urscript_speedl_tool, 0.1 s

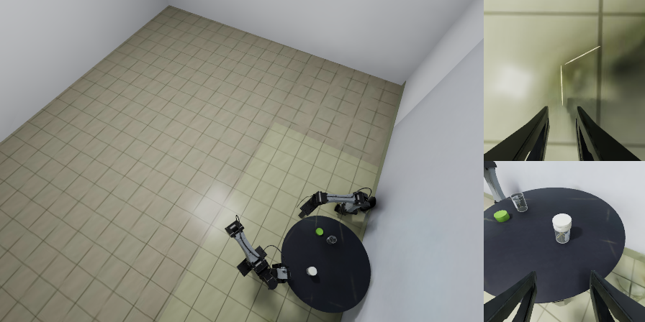R 279 1529 33, 89 46 4, 5 -1 -100, 60. L 880 2005 566, 18 91 38, 89 1 -46, 32. Camera 2056, 0 88 47, 100 0 0

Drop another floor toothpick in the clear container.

speedl(in_tool([0.000, 0.000, 0.000, 0.00, 0.00, 0.00]), a=5) # right
rq_move(98) # right
speedl(in_tool([0.002, -0.003, 0.001, 0.00, 0.00, 0.00]), a=5) # left
rq_move(171) # left
